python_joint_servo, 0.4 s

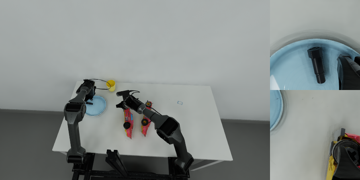R joints 49 120 -96 -13 49 37, 359 55 126, 40 18 -90, 30 -95 -5, 19. L joints 1 128 -97 15 59 -78, 460 356 38, 9 22 -97, 95 -32 1, 14. Camera -134 -39 1023, 57 3 -82, 5 -100 -1
right.servo_j([0.864, 2.087, -1.683, -0.230, 0.856, 0.642])
right.gripper.move(0.019)
left.servo_j([0.014, 2.239, -1.698, 0.254, 1.031, -1.359])
left.gripper.move(0.014)

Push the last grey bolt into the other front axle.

right.servo_j([0.868, 2.095, -1.675, -0.248, 0.846, 0.649])
right.gripper.move(0.006)
left.gripper.move(0.001)
